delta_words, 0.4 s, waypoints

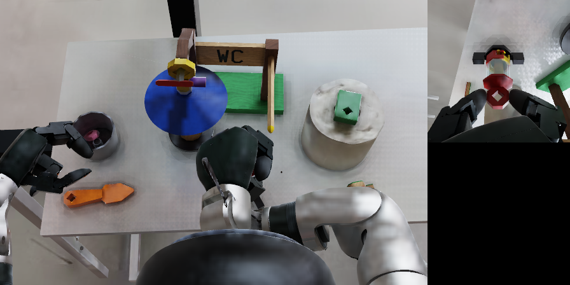R 32 658 295, 46 85 25, -44 -3 90, 28, tips -14 68 131, -15 104 129, -50 44 61. L -210 647 301, 96 27 1, -1 0 100, 19, tips 26 72 120, 29 98 125, 53 42 46. Camera 766, -3 89 46, 100 3 0

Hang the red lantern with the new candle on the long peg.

R left 10 up 4 away 5 tipnear 1 ccw 28 tipright 1 close 28t500500500i500500500m500500500 L right 0 tipaway 0 open 6t500501500i500500500
